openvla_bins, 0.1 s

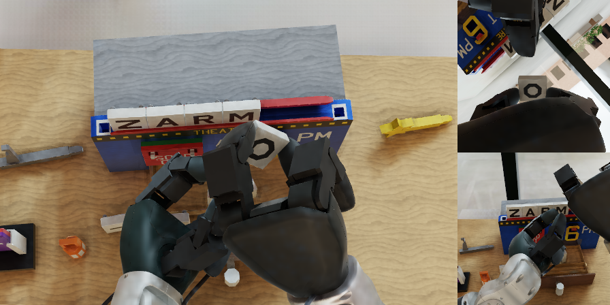R 29 -9 591, -15 -77 62, -75 -32 -58, 34, tips -27 57 126, -27 99 124, -58 39 54. L -5 26 633, 67 -62 -41, -26 -71 65, 21, tips 13 66 125, 12 89 123, 46 35 50. Camera 880, 0 -31 -95

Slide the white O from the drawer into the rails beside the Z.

128 128 128 128 128 128 56 128 128 128 128 128 128 128 128 128 129 128 126 128 133 124 71 128 128 128 128 128 128 128 128 128
